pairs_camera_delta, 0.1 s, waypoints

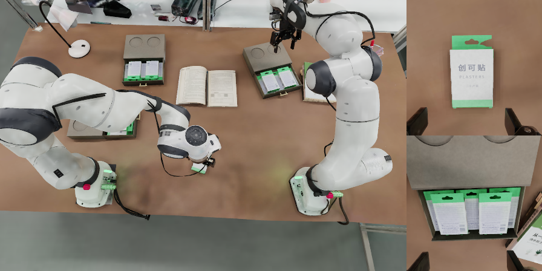R 414 -436 1093, 11 70 71, 96 -26 10, 88. L -20 122 990, 1 34 94, 94 33 -13, 87. Camera 1073, 0 -35 -94

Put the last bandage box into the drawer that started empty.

R: position x=+0 y=+0 z=+0 rotation rx=+0.0 ry=+0.0 rz=-0.7 grip=-1 | L: position x=+6 y=+1 z=+4 rotation rx=+0.3 ry=-0.4 rz=-0.4 grip=-1
